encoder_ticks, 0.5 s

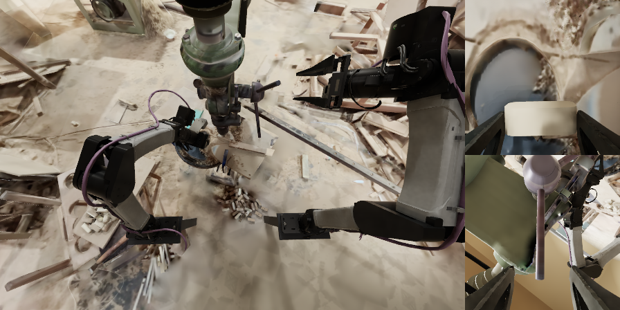R joints -2 92 117 -78 -60 91, 329 -179 435, 34 85 -41, -81 5 -58, 49. L joints -20 113 69 -26 13 0, 382 130 30, 23 -32 -92, -41 -89 20, 62. Camera 48 -5 731, 34 -2 -94, -3 -100 1
2020,3100,3380,1156,1370,3083,49,1818,3336,2829,1752,2190,2053,62

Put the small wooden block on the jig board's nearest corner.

2020,3100,3380,1156,1370,3083,49,1726,3259,2949,1220,2016,1972,20
